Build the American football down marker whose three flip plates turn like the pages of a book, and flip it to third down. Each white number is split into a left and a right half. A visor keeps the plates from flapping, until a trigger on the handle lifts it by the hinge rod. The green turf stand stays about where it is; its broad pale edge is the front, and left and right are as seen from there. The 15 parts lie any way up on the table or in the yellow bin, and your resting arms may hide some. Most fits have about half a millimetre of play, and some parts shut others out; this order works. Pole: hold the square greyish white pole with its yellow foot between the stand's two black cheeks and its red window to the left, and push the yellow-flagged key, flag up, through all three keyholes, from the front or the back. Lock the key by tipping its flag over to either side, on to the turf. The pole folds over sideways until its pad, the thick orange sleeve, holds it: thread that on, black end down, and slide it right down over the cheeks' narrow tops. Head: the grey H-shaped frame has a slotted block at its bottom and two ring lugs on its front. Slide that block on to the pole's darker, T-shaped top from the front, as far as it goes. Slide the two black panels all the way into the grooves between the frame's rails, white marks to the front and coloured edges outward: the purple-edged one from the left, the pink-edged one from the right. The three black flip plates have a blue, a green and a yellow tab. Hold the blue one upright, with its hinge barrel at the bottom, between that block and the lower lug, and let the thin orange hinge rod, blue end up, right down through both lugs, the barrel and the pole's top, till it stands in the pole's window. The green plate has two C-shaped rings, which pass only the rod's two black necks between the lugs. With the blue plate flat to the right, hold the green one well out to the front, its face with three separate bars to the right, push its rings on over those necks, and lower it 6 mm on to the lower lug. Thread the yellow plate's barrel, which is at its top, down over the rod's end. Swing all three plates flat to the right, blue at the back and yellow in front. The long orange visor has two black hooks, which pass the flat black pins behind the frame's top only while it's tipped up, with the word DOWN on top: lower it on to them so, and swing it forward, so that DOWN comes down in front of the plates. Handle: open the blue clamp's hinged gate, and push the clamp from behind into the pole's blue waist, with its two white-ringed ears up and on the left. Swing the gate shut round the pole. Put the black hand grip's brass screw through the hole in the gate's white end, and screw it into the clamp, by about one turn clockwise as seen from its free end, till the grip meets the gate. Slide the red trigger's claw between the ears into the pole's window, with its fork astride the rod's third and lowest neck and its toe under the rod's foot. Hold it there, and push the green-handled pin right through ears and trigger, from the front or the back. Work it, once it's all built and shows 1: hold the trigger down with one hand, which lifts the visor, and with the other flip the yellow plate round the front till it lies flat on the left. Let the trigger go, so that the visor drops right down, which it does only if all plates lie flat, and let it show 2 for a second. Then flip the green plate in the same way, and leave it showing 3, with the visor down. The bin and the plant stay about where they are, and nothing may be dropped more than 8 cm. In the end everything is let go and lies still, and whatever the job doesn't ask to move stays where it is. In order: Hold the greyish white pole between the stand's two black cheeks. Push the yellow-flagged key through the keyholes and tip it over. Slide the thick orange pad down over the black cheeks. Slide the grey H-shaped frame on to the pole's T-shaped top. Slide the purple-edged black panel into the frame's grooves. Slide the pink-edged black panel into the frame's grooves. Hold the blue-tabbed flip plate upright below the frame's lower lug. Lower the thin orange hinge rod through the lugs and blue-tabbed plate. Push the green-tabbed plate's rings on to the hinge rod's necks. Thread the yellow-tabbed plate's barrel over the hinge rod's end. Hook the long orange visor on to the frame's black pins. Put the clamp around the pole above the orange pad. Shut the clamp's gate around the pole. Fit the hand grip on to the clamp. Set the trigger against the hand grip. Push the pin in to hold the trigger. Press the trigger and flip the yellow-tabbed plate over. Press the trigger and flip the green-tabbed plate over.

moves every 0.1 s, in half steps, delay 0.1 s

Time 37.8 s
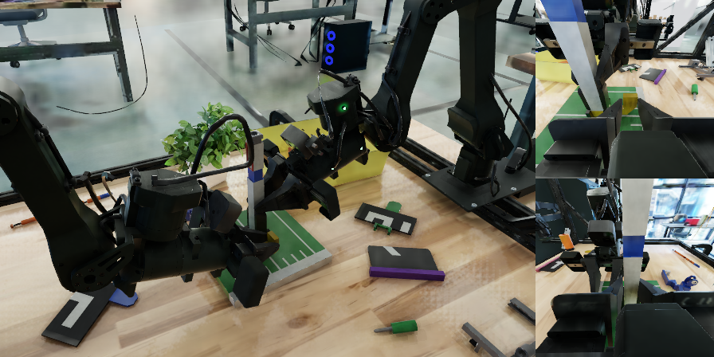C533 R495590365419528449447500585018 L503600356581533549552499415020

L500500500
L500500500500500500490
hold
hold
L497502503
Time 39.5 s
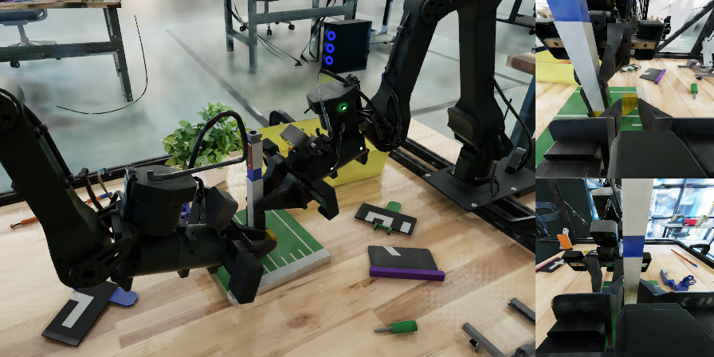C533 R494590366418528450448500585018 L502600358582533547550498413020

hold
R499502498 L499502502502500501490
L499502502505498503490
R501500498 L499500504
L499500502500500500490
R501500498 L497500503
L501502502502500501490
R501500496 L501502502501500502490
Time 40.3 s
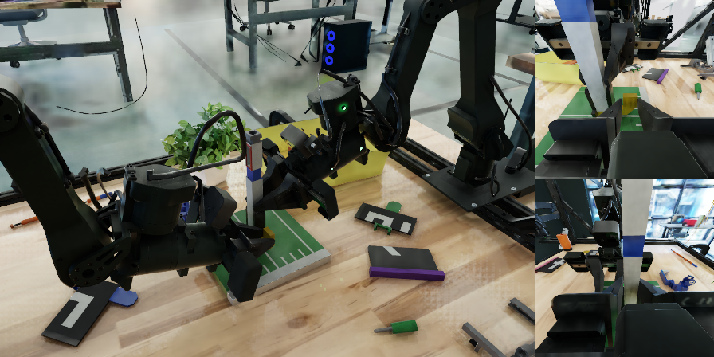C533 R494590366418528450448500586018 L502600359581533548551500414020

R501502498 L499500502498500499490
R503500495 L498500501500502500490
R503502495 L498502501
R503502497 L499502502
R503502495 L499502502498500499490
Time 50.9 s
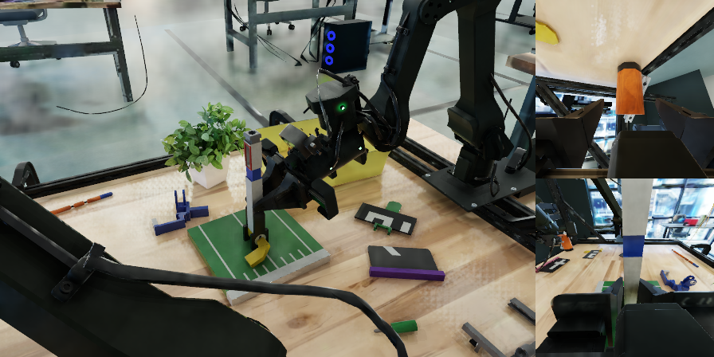C533 R494590366418527450448501585018 L464598249451564441577501437073

L485516484
L494504493
hold
hold
hold
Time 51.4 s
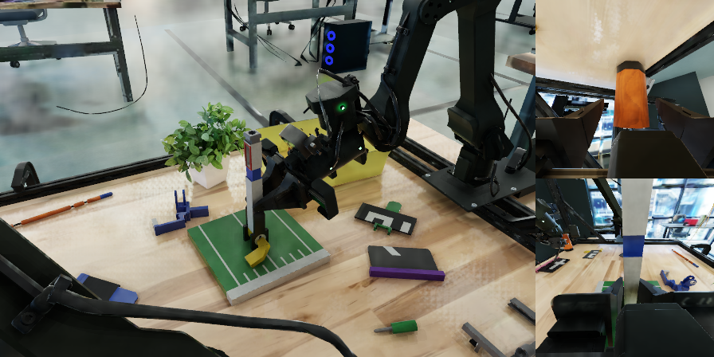C533 R494590366418527450448501585018 L462600247452564440579502439073

hold
L498504494498500499500
L497508490
L496506493498500499460
L499502496499500498460
L500500500500500500460
L500500500500500500460
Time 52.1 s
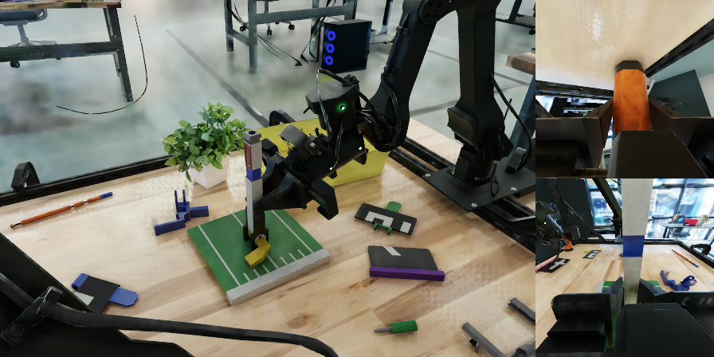C533 R494590366418527450448501585018 L461601246453563439579500438044

L500500500500500500460
L500500500501500502460
hold
hold
hold
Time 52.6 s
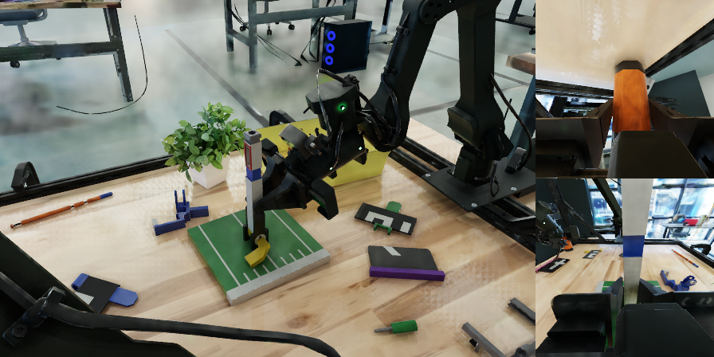C533 R494590366418527450448501585018 L461601246452563439579500439044

hold
L499472502
L499446504
L510460543520500482490
L521490579542500465490
L538506614559494453490
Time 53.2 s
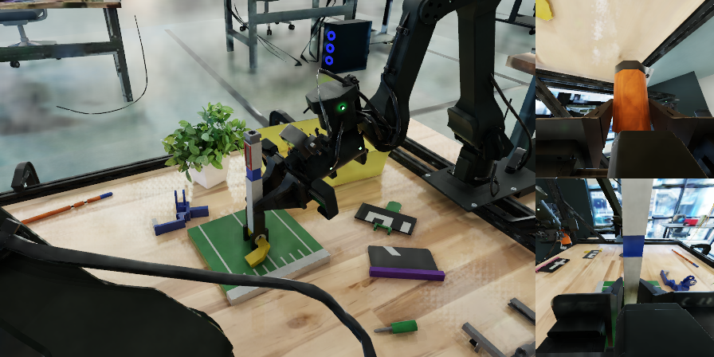C533 R494590366418527450448501585018 L462594251457571445578499438044

L545506631564490450490
L547494638564484448490
L547484638564480450490
L542468636561474451490
L536456637559472453490
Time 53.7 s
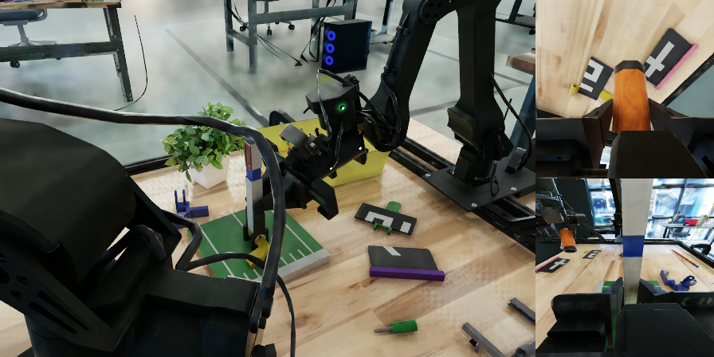C533 R494590366418527450448501585018 L474591286502600497585496447044

L524444633555468455490
L517436628554466455490
L506444598542472465490
L500454571530478474490
L498478534515490487490
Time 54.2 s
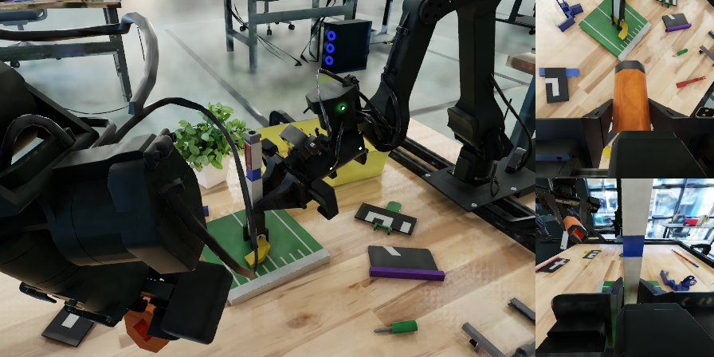C533 R494590366418527450448501585018 L478579312529588537592486463044

L500492513505496496490
hold
hold
hold
hold
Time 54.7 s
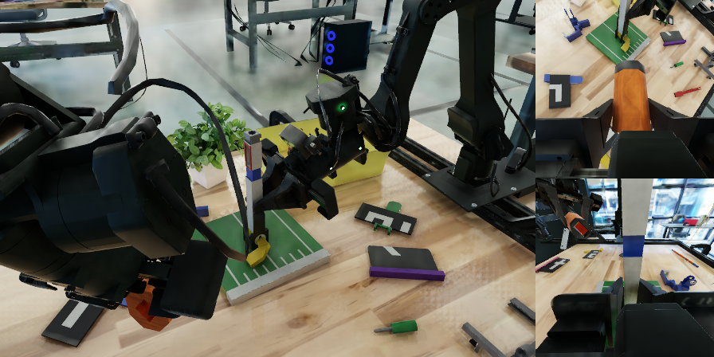C533 R494590366418527450448501585018 L478577314530586542593484466044

hold
L510494507488490495490
L520488513478480490490
L533476526461464482490
L544468535450454477490
L547458547442450473490
L548452550442450471490
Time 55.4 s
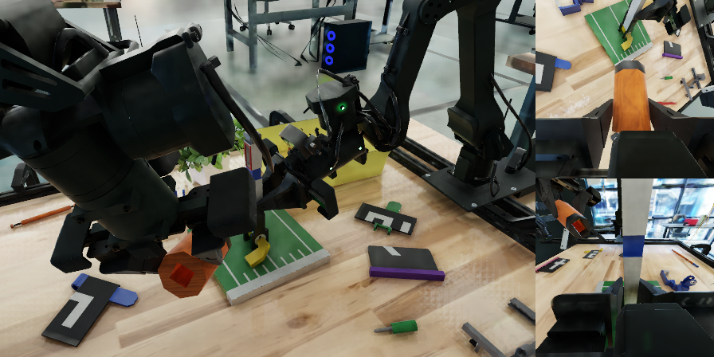C533 R494590366418527450448501585018 L485572321533591525594466499044

L544444558442450471490
L542440565442448471490
L534436571442450471490
L529432579442452471490
L522432587442452471490
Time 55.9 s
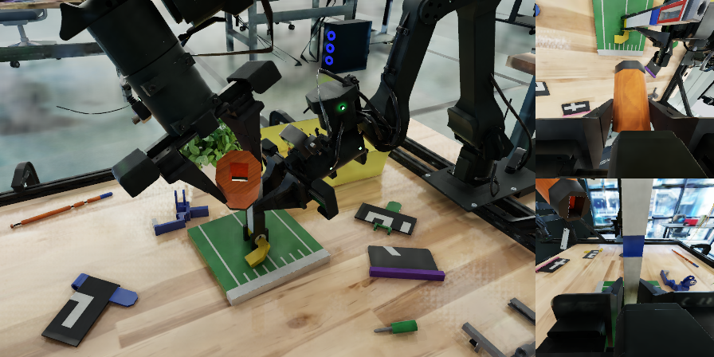C533 R494590366418527450448501585018 L496556340553585497566461564044

L515432594440452472490
L508446598440454474490
L503456601441458476490
L501480581452468485490
L499496561464476492490
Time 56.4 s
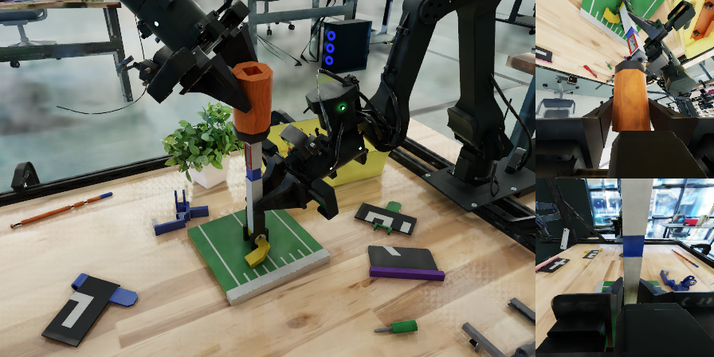C533 R494590366418527450448501585018 L498545362571568485531489594044

L501502525482490495490
L499500511493496498490
hold
hold
hold
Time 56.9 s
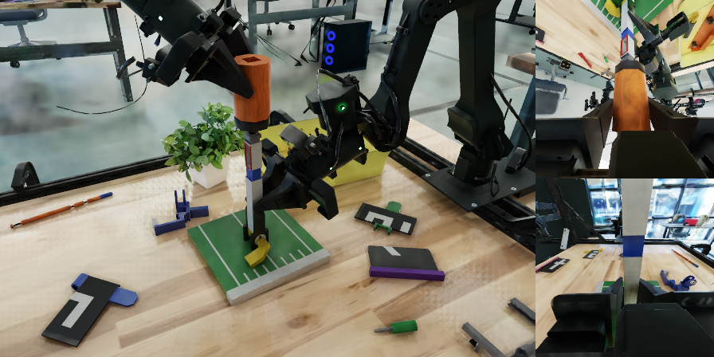C533 R494590366418527450448501585018 L498546368575564483523500597044

hold
L499500496
L500502494501502498490
L500502494
hold
hold
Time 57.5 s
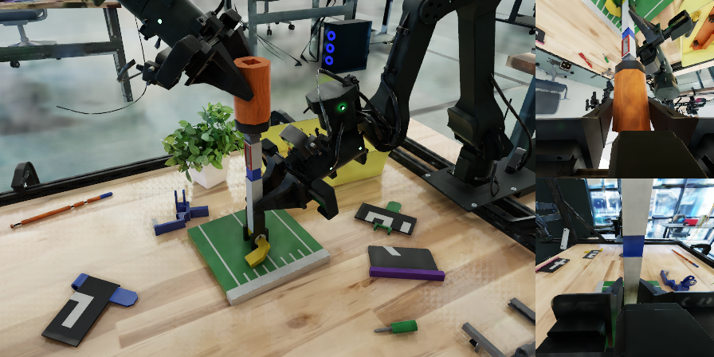C533 R494590366418527450448501585018 L498546367575564483523499597044

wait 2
L500504500
L501510502
L500510500
L499510498
L500512500
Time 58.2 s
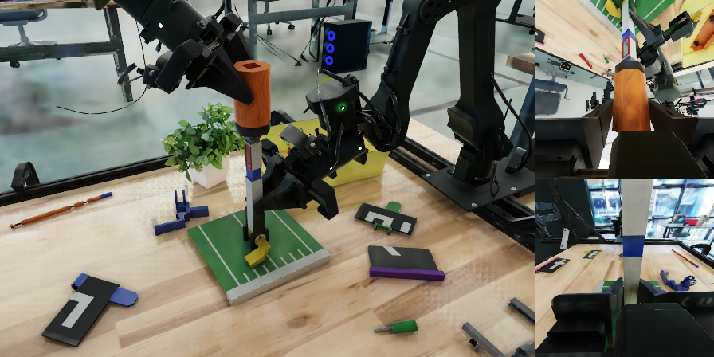C533 R494590366418527450448501585018 L498548367575564483524499597044

L500510500
L500510500
L502510499
L500512500
L500500500
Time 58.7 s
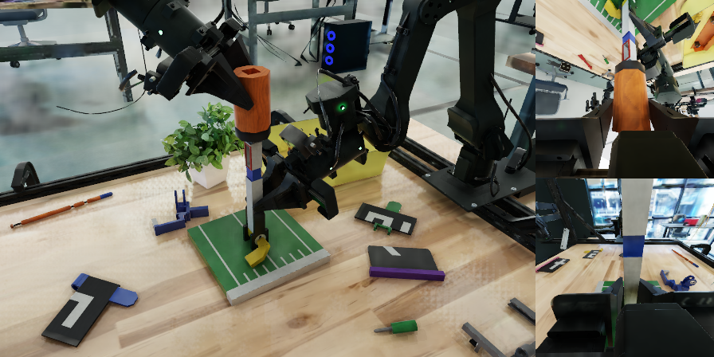C533 R494590366418527450448501585018 L498549367575563483524499597044

L500500500
hold
hold
hold
L502506499
R499498502 L500508500
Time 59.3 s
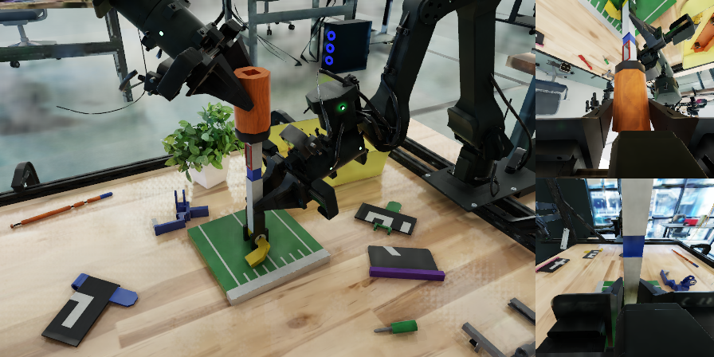C533 R494590366418527450448501585018 L498549367575564482524499597044

L500508500
L501504498
hold
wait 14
L501508502
L500514500
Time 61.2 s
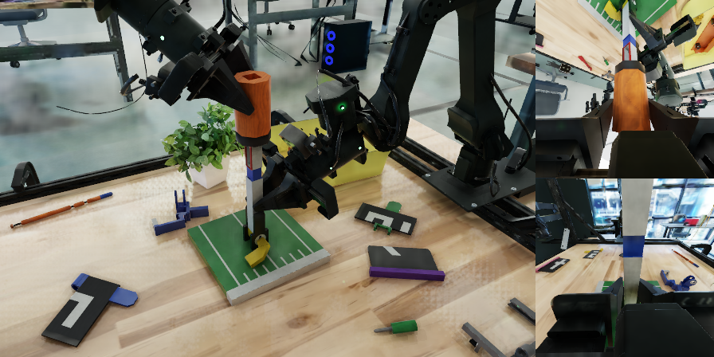C533 R494590366418527449447501585018 L498551367575564482524499597044

L500518500
L501520502
L501518502
L499518502
L499520502
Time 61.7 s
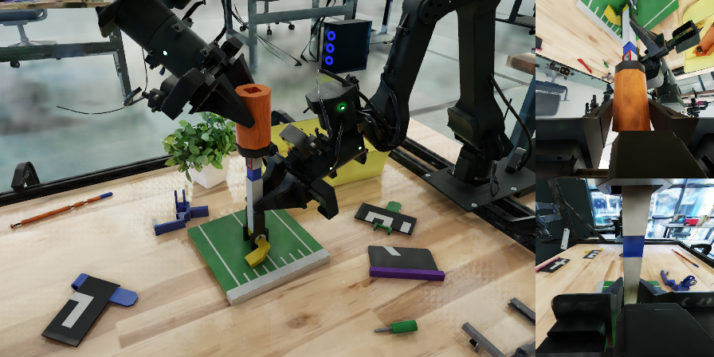C533 R494590366418527449447501585018 L498556367575564482524499597044

L500518500
L500518500
L501518502
L500518500
L501520502
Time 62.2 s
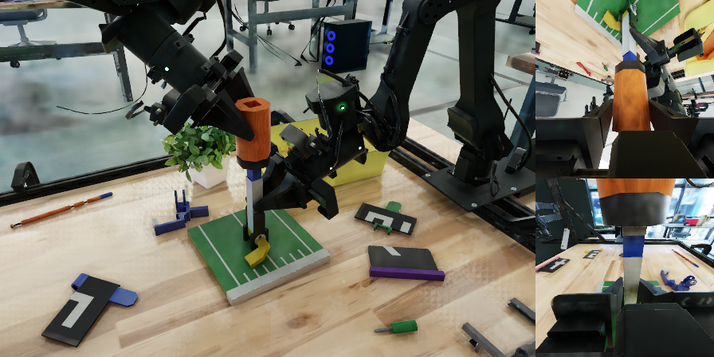C533 R494590366418527449447501585018 L498560367575564483523499597044

L501518502
L500518500
L500518500
L501518502
L501520502
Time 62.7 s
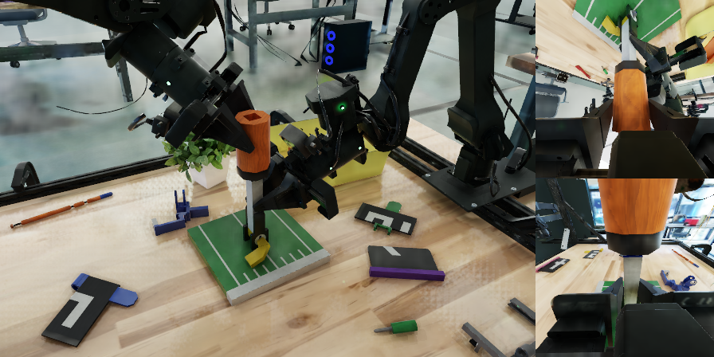C533 R494590366418527449447501585018 L498565367575564483523499597044

L501520502
L502512499
L500510500
L500512500
L501512502
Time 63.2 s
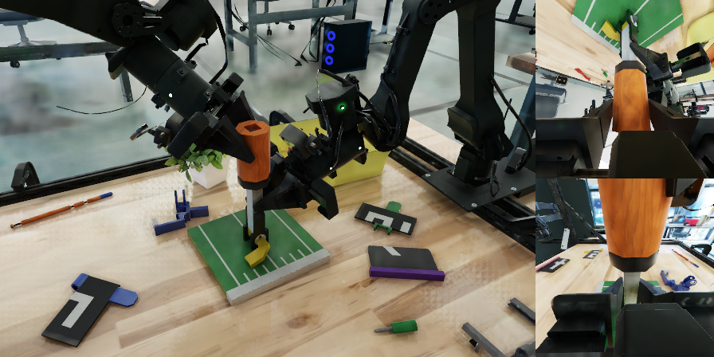C533 R494590366418527449447501585018 L498569367575564483523499597044

L500508500
L500506500
L500510500
L500510500
L500510500
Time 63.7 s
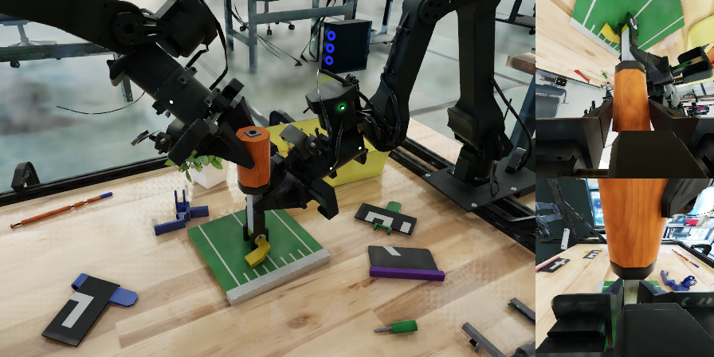C533 R494590366418527449447501585018 L498571367575564483523499597044

L500504500
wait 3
R498498501
hold
R498500501500500500525
R499498498498500501525
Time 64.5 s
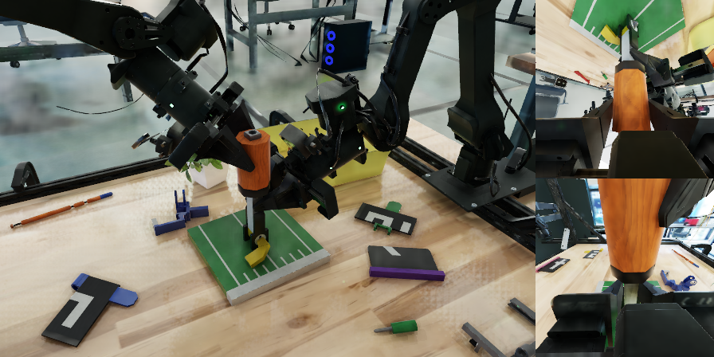C533 R494590366418527449447501585020 L498571367575564483524499597044

R499498498501500502521
hold
hold
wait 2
R521494515
R543488527
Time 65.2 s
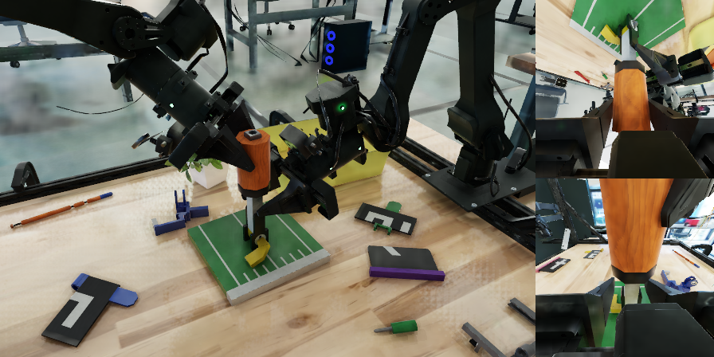C533 R495590366418527449447501585041 L498571367575564483524499597044

R551486533
R550486529
R541488526
R533490520
R527492515
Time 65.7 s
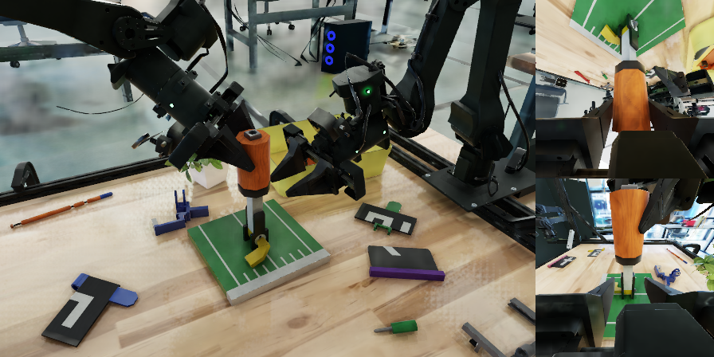C533 R506586373418527449447501585041 L498571367575564483524499597044

R525492515
R515496508
R505500503
hold
hold
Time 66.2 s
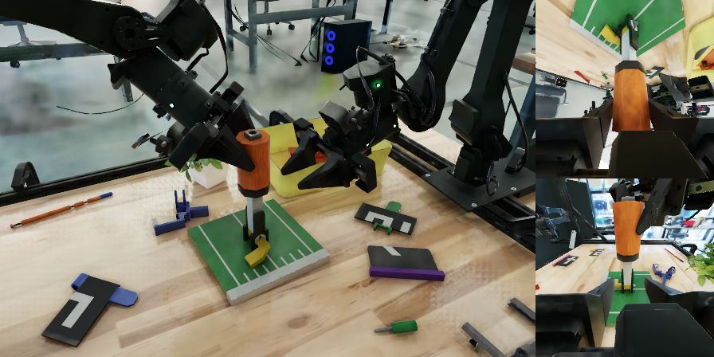C533 R509585375418527449447501585041 L498571367575564483524499597044

hold
L502506501
L501510504498502499490
L502514501
L501520502
L502516499
L500520500
L500520500
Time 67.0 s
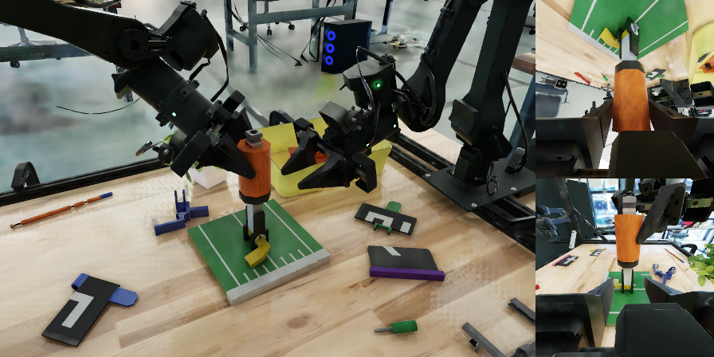C533 R509585375418527449447500585041 L498575368575563481524500597044

L500520500
L500520500
L501518502
L501520502
L502520499
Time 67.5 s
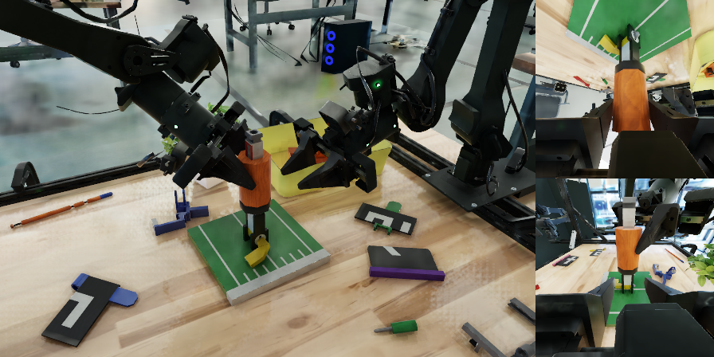C533 R509585375418527449447500585041 L498580367575563481524500597044

L500520500
L500520500
L501518502
L501518502
L502518499
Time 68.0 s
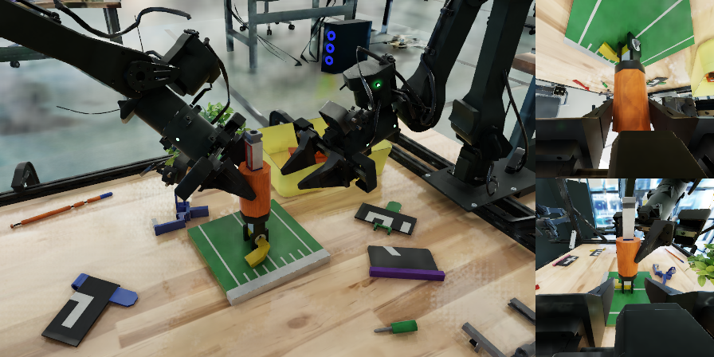C533 R509585375418527449447500585041 L498584367575563481524500597044

L502520499
L501512502
L499512502
L501510502
L502512499
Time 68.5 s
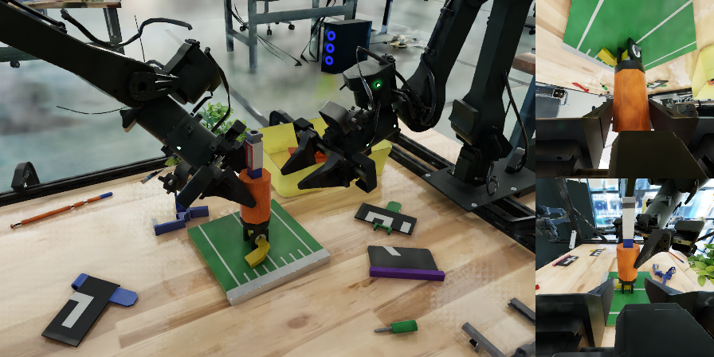C533 R509585375418527449447500585041 L498587367575563481525500597044

L501512502
L500514500
L500512500
L501512502
L501506502
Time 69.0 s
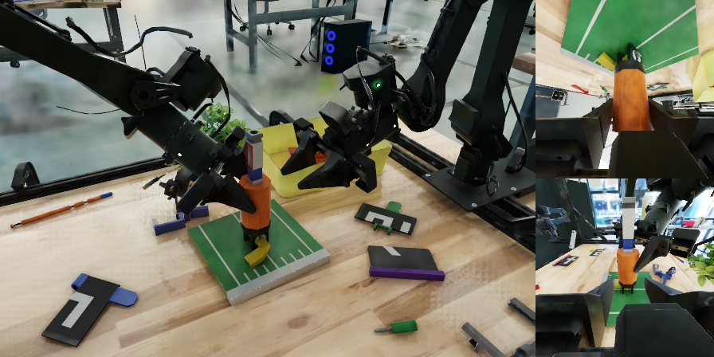C533 R509585375418527449447500585041 L498590367575563481525500597044

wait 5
L500506500
hold
L501500502
L502494501501500498490
L502496501501500498521
L501500502502500499521
L502498501502500499518
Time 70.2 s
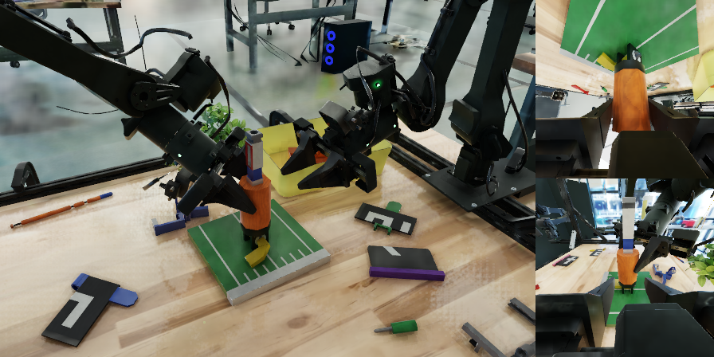C533 R509585375418527449447500585041 L498589368576562481525500597053

hold
hold
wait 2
L485488505
L467478508
R508512471509488495500 L459472508
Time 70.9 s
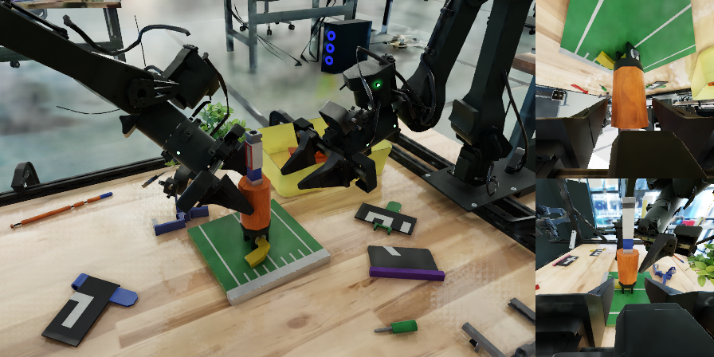C533 R509585375418527449447500585041 L495587369576562482524499597063

R514524442518474491500 L460474507
R534536409528456490500 L478484504
R547542390535444490500 L494496500
R566542385535436492500
R578540390535434492500
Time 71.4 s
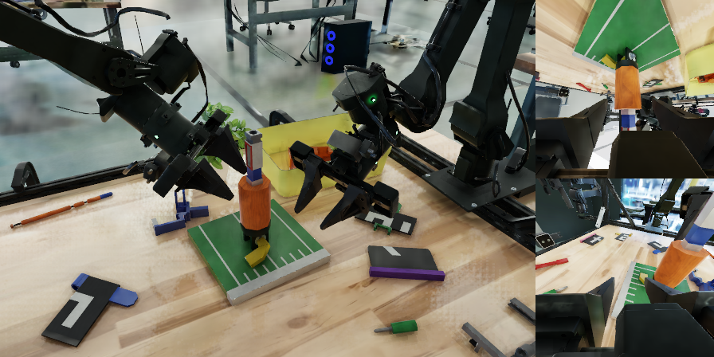C533 R517593356441545433422490562041 L491583370576562481525499597063

R593532400534432494500
R602528407532430495500
R615522422528430496500
R621514431524428497500
R626510446522428498500
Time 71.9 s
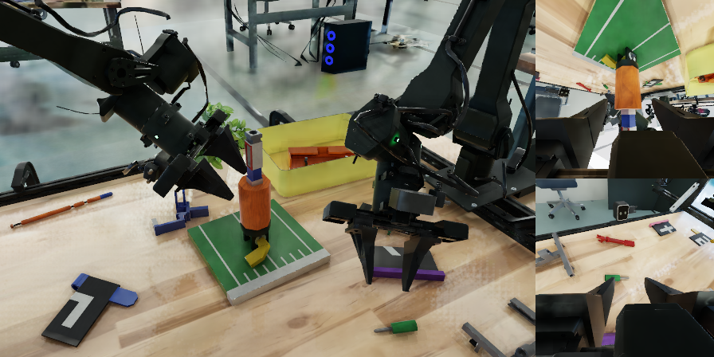C533 R545600331493568427401485496041 L491583370576562481525499597063

R627504456520428498500
R603500474516444499500
R578498488512458499500
R537498498506480498500
R512498499
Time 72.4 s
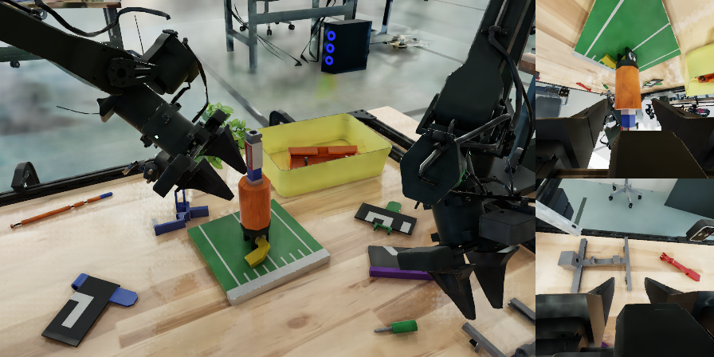C533 R568601325524576440413490452041 L491583370576562481525499597063

hold
hold
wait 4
R501520483
R501540466498502501500
R503546462
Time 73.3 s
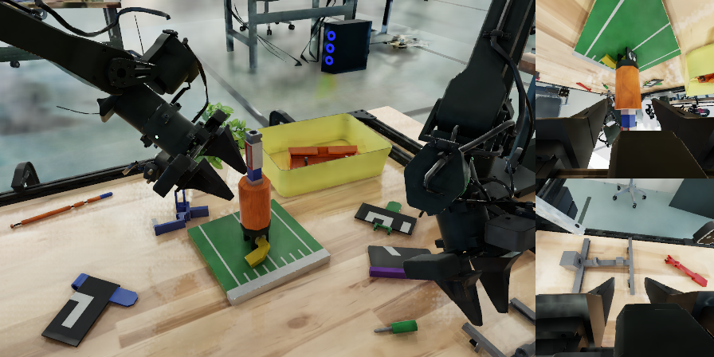C533 R568604322524576440413490452041 L491583370576562481525499597063

R508542464
R506524479
R500508494
R498500501
hold
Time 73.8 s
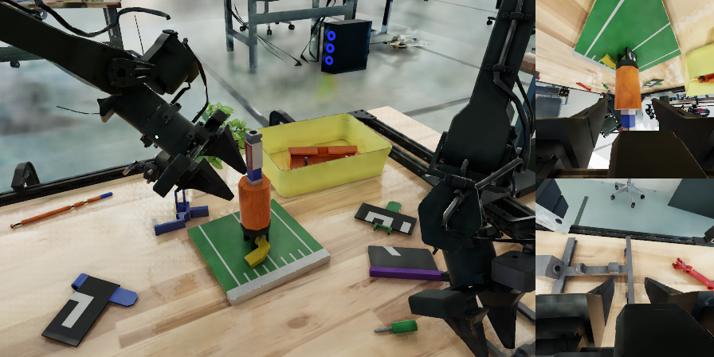C533 R569610317523576439412490454041 L491583370576562481525499597063

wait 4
R501506496
R502510491
R500506494501500502460
R499502498502500501460
R498500499500500500472
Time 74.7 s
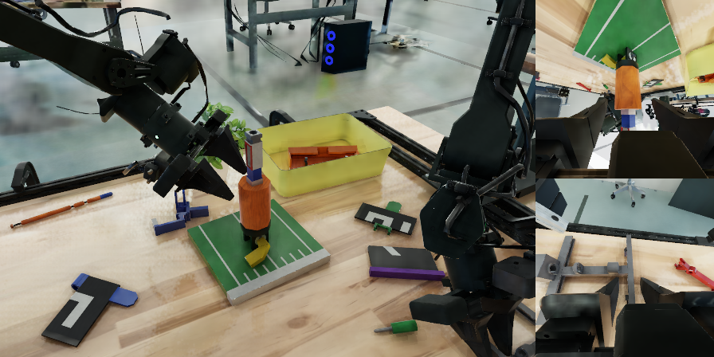C533 R569611316523576440412489453009 L491583370576562481525499597063

R499500498500500500491
R500500500500500500493
R500498500500500500493
R500500500500500500493
hold
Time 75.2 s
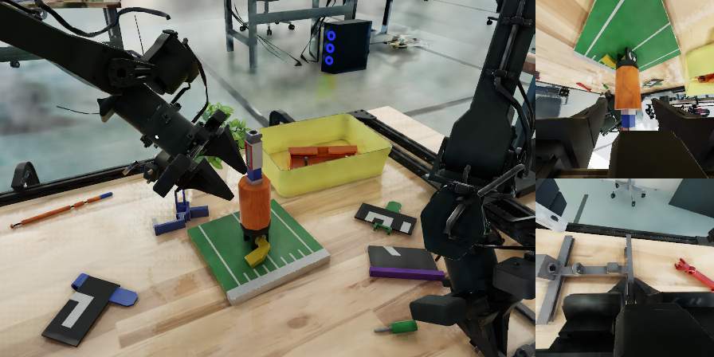C533 R569611316523576440412489453008 L491583370576562481525499597063

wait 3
R498470501 L492476500499494496500
R496442501 L485454500500488494500
R456430498495508524493 L472422498500478485500
R416436500493514548493 L465406494498472480500
R384432503492522565493 L457400488495468476500
R377430507493524569493 L454400484495470474500
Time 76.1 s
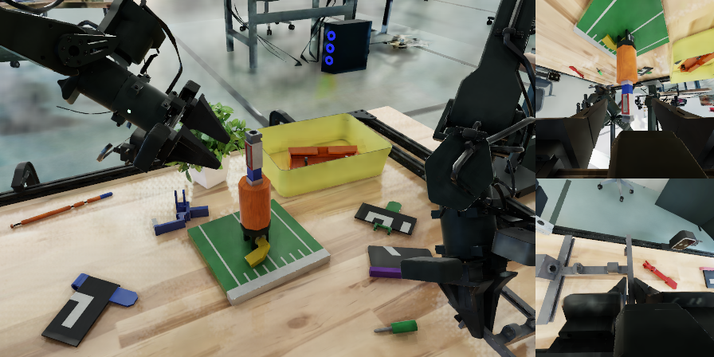C533 R555596316497577436415465461008 L484564369586552497505498600063

R373424516495530568493 L460426485496478478500
R378420525498532565493 L471448486497486484500
R385410534502536562493 L485474492500492492500
R389408541503538560493 L495492497
R399406553504542557493
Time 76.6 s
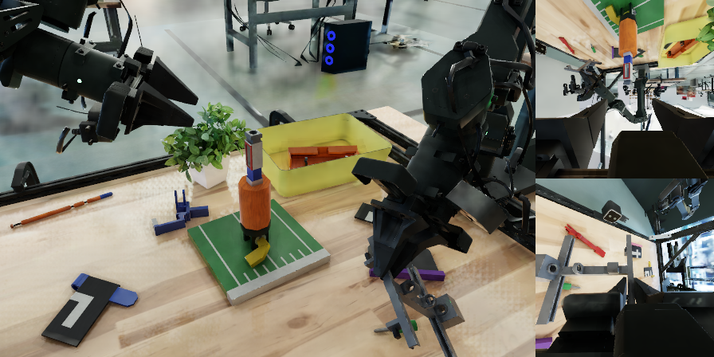C533 R528578322446562443437425479008 L478553366591541507493500600063

R405404561504544555493
R419400572505548551493
R426398580504552549493
R442398592503558545493
R450402600504562541493
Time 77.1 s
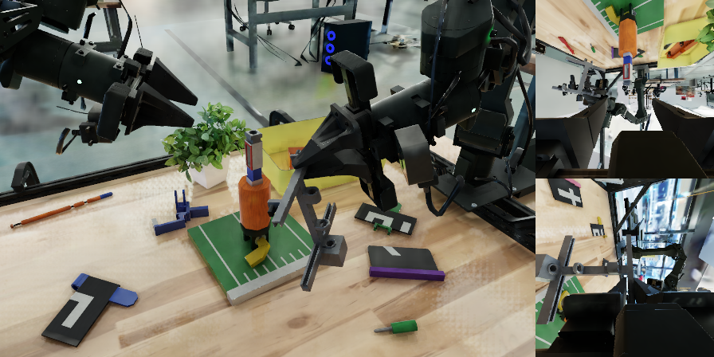C533 R505551341405525481475403495008 L478553366591541507492500600063

R470410609502566535493
R483416613499570534493
R497442590499556523493
R503460568498542513493
R504482534497522505493
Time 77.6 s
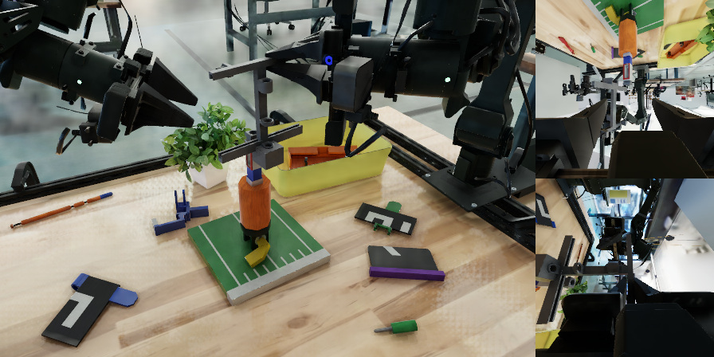C533 R501533364404502530498400500008 L478553366591541507492500600063

R501494510499508502493
hold
hold
hold
hold
